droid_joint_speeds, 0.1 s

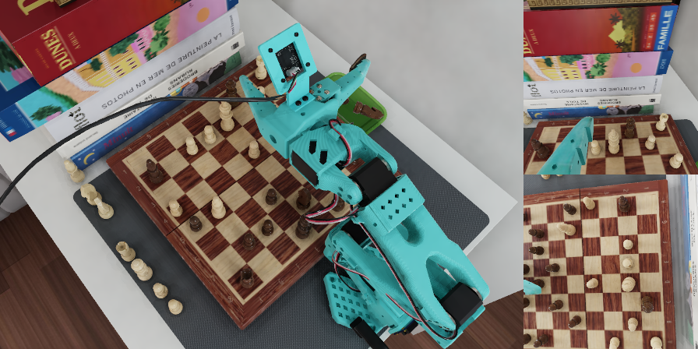R joints 1 -81 63 25 -88, 201 -13 197, 100 -1 -9, -1 -100 -1, 110. Camera -26 180 559, 34 -29 -89, -64 -77 1

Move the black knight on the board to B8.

[0.01, 0.09, -0.18, 0.95, -0.01, 0.00]
